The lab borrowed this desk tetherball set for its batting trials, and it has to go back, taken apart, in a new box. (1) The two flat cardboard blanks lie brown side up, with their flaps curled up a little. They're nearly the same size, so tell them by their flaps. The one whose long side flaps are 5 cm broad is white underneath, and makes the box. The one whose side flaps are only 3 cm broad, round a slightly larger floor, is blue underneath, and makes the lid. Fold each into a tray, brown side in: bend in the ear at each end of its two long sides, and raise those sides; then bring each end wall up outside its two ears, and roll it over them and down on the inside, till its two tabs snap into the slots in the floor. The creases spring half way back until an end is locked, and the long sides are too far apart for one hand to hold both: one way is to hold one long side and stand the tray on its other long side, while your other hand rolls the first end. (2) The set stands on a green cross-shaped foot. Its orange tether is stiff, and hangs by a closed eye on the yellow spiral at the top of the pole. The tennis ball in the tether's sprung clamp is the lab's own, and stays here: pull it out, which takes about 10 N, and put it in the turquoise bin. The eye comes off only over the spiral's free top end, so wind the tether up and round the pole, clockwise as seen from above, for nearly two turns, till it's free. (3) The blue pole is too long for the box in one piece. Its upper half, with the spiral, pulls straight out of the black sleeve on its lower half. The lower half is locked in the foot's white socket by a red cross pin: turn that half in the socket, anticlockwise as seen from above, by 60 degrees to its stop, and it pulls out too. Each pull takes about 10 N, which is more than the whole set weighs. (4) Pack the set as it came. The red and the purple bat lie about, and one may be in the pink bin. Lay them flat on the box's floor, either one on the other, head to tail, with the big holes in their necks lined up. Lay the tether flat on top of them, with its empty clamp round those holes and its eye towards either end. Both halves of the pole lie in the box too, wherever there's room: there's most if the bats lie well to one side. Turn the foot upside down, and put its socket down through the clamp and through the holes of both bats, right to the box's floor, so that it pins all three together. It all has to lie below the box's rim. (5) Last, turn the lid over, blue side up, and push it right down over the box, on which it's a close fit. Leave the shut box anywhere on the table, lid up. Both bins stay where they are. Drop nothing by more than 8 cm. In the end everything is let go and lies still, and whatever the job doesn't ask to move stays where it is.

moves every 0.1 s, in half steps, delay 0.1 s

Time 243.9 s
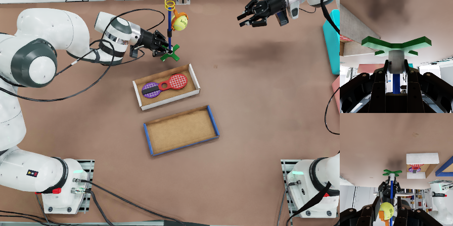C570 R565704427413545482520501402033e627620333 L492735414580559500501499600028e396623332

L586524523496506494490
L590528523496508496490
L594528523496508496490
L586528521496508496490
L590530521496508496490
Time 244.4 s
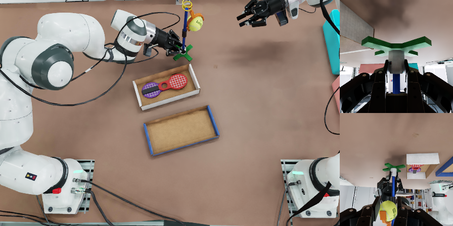C570 R564704427413545482520500402033e627620333 L508737415581559496507499600028e403632335

L590532519496508496490
L582530517494508496490
L586534515494510496490
L588536513494510496490
L574534513494510496490
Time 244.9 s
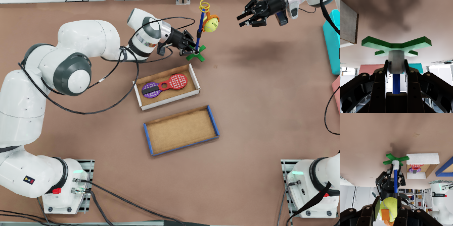C570 R564704427413545482520501402033e627620333 L524740416580559492511498599028e412643336

L560540511494508496490
L546548509494506496490
L532550508494504496490
L524552506494504496490
L518548504494504498490
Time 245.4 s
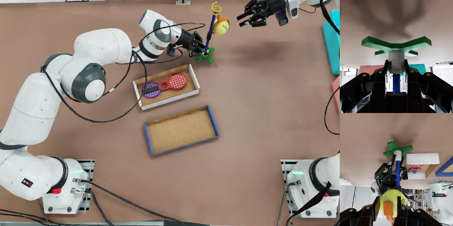C570 R564704427413545482520501402033e627620333 L535745416580559490513498599028e418655336

L516544502494504498490
L512538500494504498490
L508528500494504498490
L506528498494504498490
L506528498494504498490
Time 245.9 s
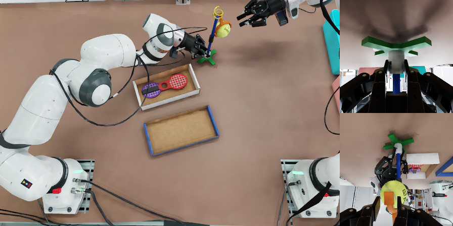C570 R564704427413545482520500402033e627620333 L538749416581558490513498599028e420662336

L506530498494504498490
L508532496494504498490
L504530496494504498490
L502526498494504498490
L498520498494504500490
